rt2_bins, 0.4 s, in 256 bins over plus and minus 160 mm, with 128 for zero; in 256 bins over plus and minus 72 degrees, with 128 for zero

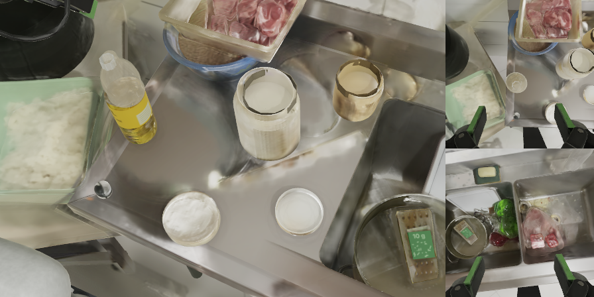R 366 -433 353, 42 -3 -91, -14 -99 -3, 91. L 353 446 404, 49 1 -87, 2 -100 -1, 91. Camera -13 -6 891, 42 29 -86, 41 -91 -11

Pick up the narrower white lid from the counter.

0 168 126 43 135 146 83 0 128 128 128 128 128 128 0
